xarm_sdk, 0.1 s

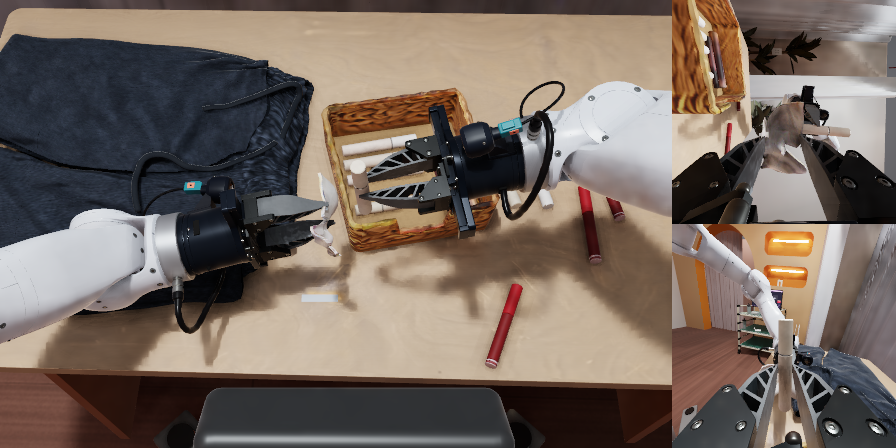R 402 -22 215, -15 98 -12, 98 16 11, 14. L 398 27 153, 14 -98 13, -1 13 99, 38. Camera 8 3 851, 48 1 -88, 0 -100 -1
right.set_servo_cartesian([402.2, -21.7, 214.6, 136.1, -80.7, 142.8])
right.set_gripper_position(143)
left.set_servo_cartesian([398.5, 26.8, 153.0, 82.8, 0.4, 8.1])
left.set_gripper_position(396)

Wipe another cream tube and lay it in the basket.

right.set_servo_cartesian([403.0, -18.0, 213.7, 128.3, -86.8, 149.5])
right.set_gripper_position(0)
left.set_servo_cartesian([398.2, 20.4, 154.0, 82.6, 0.4, 8.0])
left.set_gripper_position(0)
